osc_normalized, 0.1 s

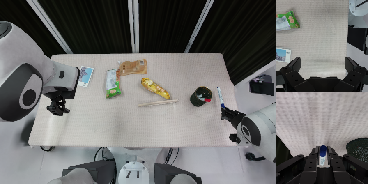R 387 -485 60, 68 7 -73, -7 100 3, 15. L 326 237 310, -2 1 -100, -100 1 2, 85. Camera 155 -25 831, 38 2 -93, 5 -100 0

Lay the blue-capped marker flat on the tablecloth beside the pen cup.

[-0.002, 0.001, -0.018, -0.004, -0.003, 0.004, 1.00, 0.000, 0.000, 0.000, 0.000, 0.000, 0.000, -1.00]
